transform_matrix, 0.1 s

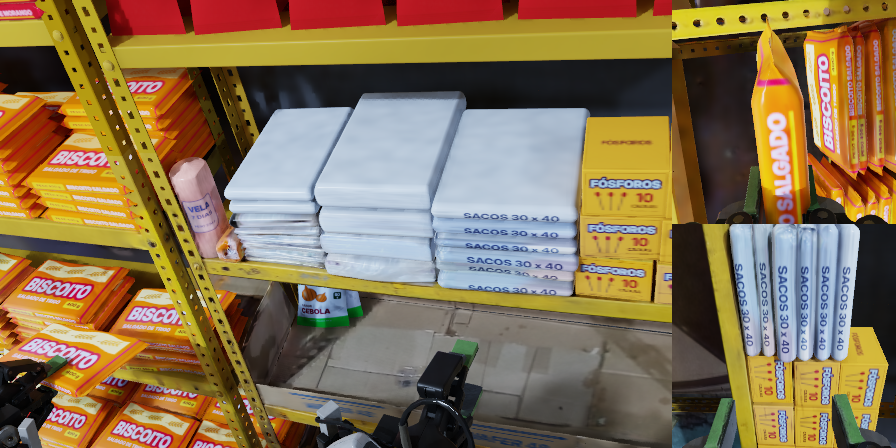R 275 -70 380, 98 -19 -10, 10 -1 99, 62. L 344 595 217, 94 -26 -24, -23 6 -97, 24. Camera -251 -203 1042, 72 33 -62, 25 -95 -20
right matrix: 0.186 0.101 0.977 0.275 0.982 -0.007 -0.187 -0.070 -0.012 0.995 -0.101 0.380; gripper: 0.062
left matrix: -0.264 -0.230 0.937 0.344 -0.964 0.059 -0.258 0.595 0.004 -0.971 -0.238 0.217; gripper: 0.024

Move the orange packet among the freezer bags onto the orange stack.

right matrix: 0.186 0.101 0.977 0.275 0.982 -0.006 -0.187 -0.070 -0.013 0.995 -0.101 0.380
left matrix: -0.196 -0.257 0.946 0.371 -0.981 0.043 -0.191 0.593 0.009 -0.966 -0.260 0.209; gripper: 0.000
